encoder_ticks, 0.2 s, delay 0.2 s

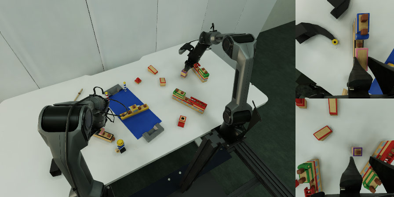R joints -18 117 -82 14 47 -51, 432 -407 88, 24 11 -96, 41 -91 -1, 48. L joints -28 102 -48 25 37 -88, 294 215 75, 20 17 -96, 63 -77 -1, 30. Camera -179 207 804, 55 -30 -78, -48 -88 0
1848,3383,1112,2207,2579,1468,48,1730,3209,1498,2338,2468,1051,30

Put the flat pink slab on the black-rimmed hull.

1848,3383,1112,2207,2579,1468,50,1718,3216,1512,2338,2447,1038,0
